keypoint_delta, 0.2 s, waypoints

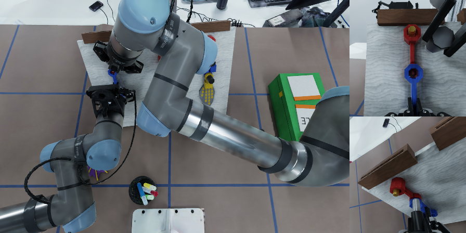R -173 496 341, -43 88 23, 86 47 -21, 21. L -199 610 338, -12 46 88, 99 1 13, 8. Camera 797, 1 94 35, 100 -2 0

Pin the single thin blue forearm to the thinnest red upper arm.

R479530490512512478486496483 L500500500492500500508500502
